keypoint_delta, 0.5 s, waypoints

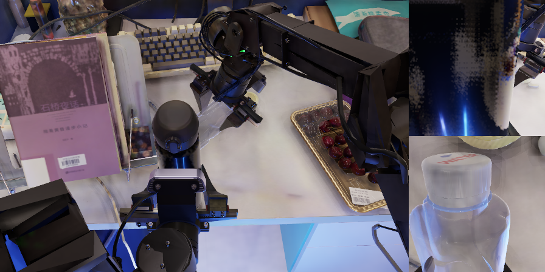R 16 577 509, -27 96 8, 72 25 -64, 49. L -37 514 340, -1 1 100, 100 2 1, 65. Camera 612, 0 78 63, 100 0 0

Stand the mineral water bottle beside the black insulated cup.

R506454471528501506471485570 L500500500460499500540500500
